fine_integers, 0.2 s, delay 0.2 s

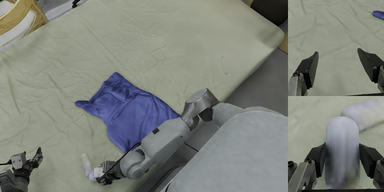R 312 178 59, 35 45 -82, 78 -62 -1, 48. L 570 319 170, 67 -31 -67, -43 -90 -1, 60. Camera 118 65 1093, 31 -29 -91, -68 -73 0
31178,17817,5927,-24934,-12025,-7721,4775,57003,31894,17026,26584,-6012,11788,5981

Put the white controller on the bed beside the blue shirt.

31140,22115,3059,-24167,-13177,-7525,277,57004,31880,17028,26584,-6021,11788,6052
